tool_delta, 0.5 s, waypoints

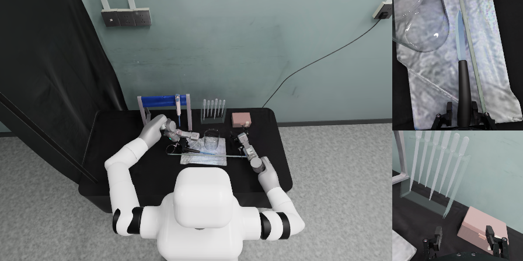R 246 1124 719, -30 11 95, 88 -36 32, 70. L -63 1196 636, 43 90 -4, -19 5 -98, 32. Camera 1222, 0 84 54, 100 0 0

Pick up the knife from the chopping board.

L498501503500500500482
